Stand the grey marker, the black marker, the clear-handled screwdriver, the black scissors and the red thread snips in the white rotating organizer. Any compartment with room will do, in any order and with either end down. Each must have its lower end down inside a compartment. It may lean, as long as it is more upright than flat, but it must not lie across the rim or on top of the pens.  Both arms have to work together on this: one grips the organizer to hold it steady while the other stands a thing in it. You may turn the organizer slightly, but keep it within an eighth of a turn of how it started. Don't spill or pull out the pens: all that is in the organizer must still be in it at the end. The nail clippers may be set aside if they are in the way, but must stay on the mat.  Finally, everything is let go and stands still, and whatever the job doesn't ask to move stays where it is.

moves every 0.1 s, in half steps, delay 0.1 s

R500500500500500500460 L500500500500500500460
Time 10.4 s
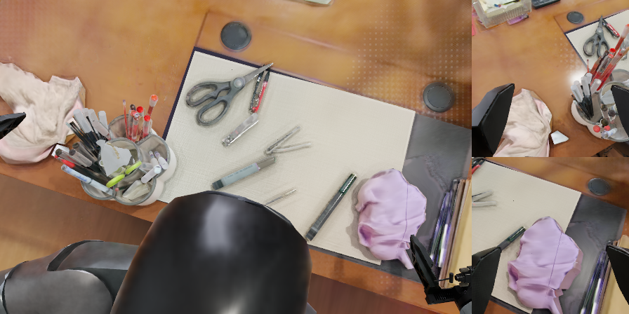C580 R572632246490560580599500513082e556628185 L426614292558560555571496430082e415602226

R500500500500500500460 L500500500500500500460
R500500500500500500471 L500500500500500500460
R500500500500500500490 L500500500500500500472
L500500500500500500485
L500500500500500500495
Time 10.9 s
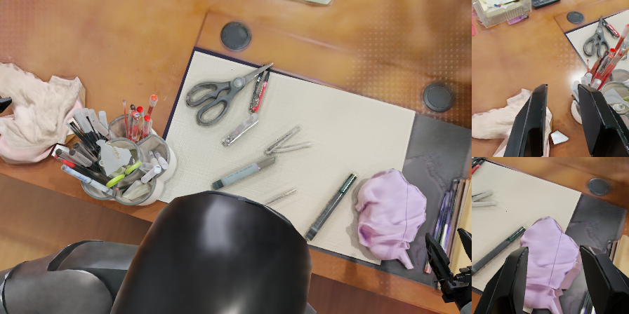C580 R572632246490560580599500513039e555628185 L426614292558560555571496430023e416602226

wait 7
L499502498e499500498
L496508495499502504500e502500493
L494518489500504511500e502498487
L491528482499506515500e503496480
L491536476499510520500e507496472
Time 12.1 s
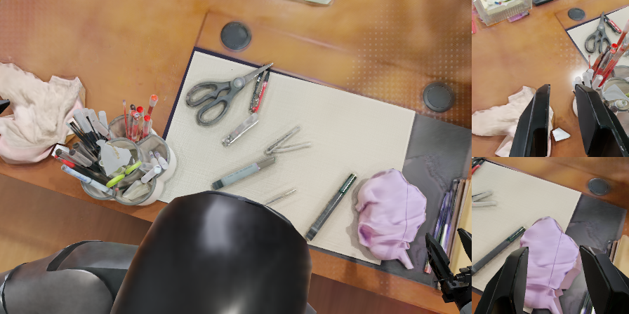C580 R572632246490560580599500513039e555628185 L425616291556562555571498430020e416602224

L491540469498514524500e508494469
L493544462497518527500e510490464
L496546455497520527500e514488461
L503546448498524524500e517486458
L509544442498528524500e520484456
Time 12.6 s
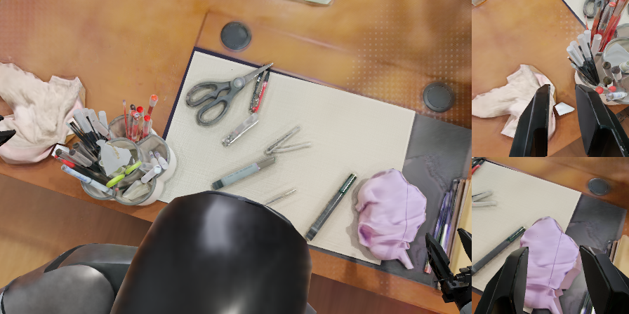C580 R572632246490560580599500513039e555628185 L423624283550571549564507424020e418600218

L514540438497530522500e523480458
L521536435499530520500e526478459
L527530435499532515500e528476460
L532526435500532511500e529476464
L535520438501530508500e529476468
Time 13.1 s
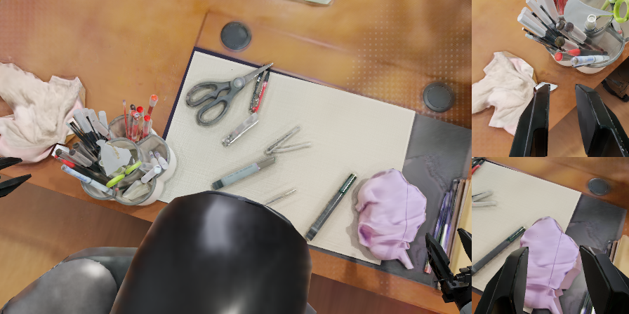C580 R572632246490560580599500513039e555628185 L426633268547580537544515412020e424596207

L537514442502528506500e530476470
L538508446501526504500e529478475
L534506454501522502500e527480480
L531504461501518502500e524482483
L525502470501514502500e519486487
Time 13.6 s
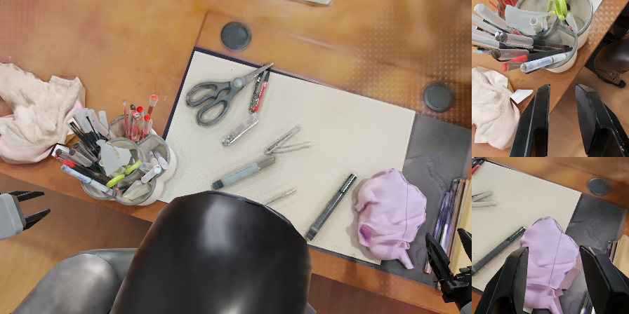C580 R572632246490560580599500513039e555628185 L432636257550581530528518406020e429592201

L517500481502508499500e512490491
L509500490e506494498
L504500494
L501500496
L501500496
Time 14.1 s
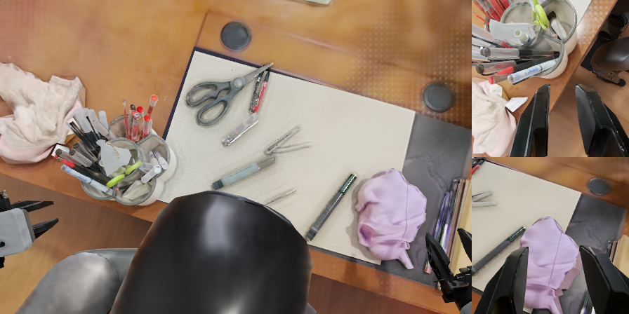C580 R572632246490560580599500513039e555628185 L436636254551581528521520404020e432591200

L501500496
hold
hold
hold
hold
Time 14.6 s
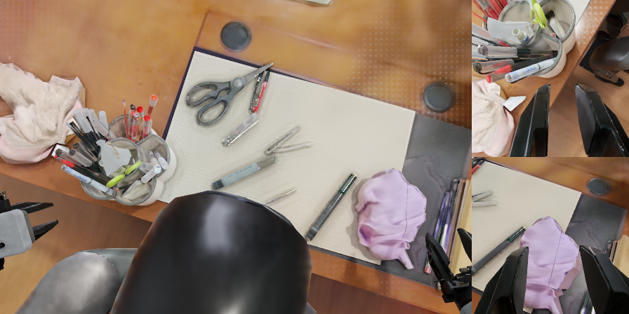C580 R572632246490560580599500513039e555628185 L435636253551581528522519404020e431590200

L504504505499502498500e494498506
L512518517496506495500e480498520
L523538528493510492500e463498539
L535558532486512490500e452500556
L543570531484514491500e450502567
L549574523483516493500e453504575
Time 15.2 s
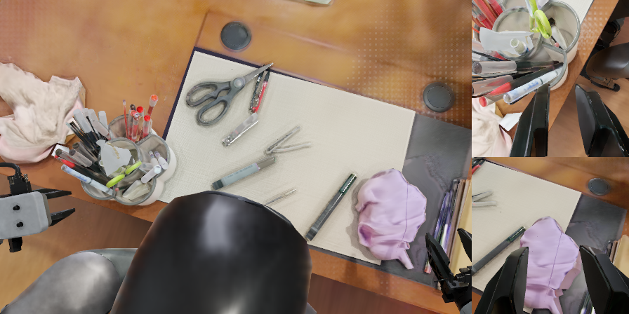C580 R572632246490560580599500513039e555628185 L439641257556580522517514402020e426589206

L545572513484516497500e463506573
L537560503487512500500e473506561
L523540500492508503500e485506540
L510520498e493504517
L504508499
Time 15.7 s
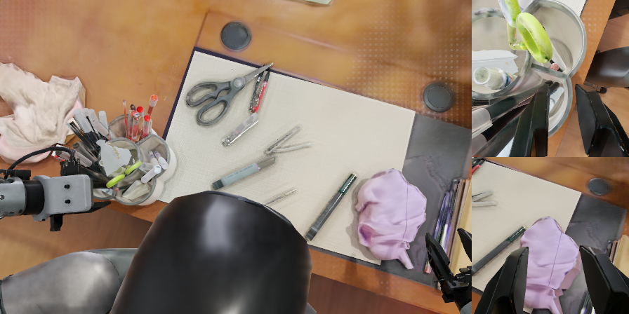C580 R572632246490560580599500513039e555628185 L449655261560580506506502400020e418590221

L502504499
hold
hold
L502502499500502500495
L503502501502502499495
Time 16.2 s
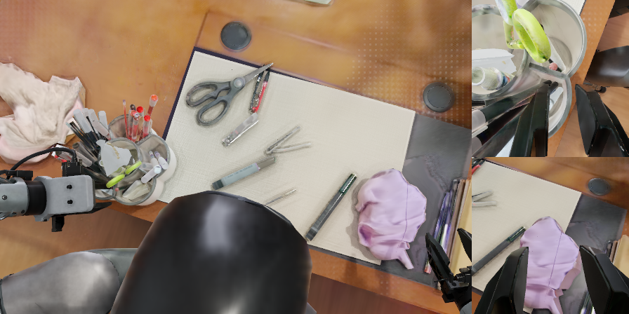C580 R572632246490560580599500513039e555628185 L449656260560580505507502400019e418590221

L503500501502502499492
L501500502500502500493
L500500500500500500495
hold
hold
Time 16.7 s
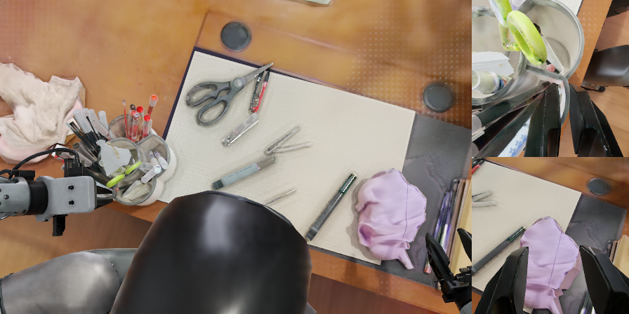C580 R572632246490560580599500513039e556628185 L449656260560580504505501400007e418590221

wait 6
R501500502e501502502
R505502509504498501500e500506506
R509504518507496502500e501512515
R515508531511496500500e503518525
R519512542513494500500e503524533
R519520553513492502500e502528542
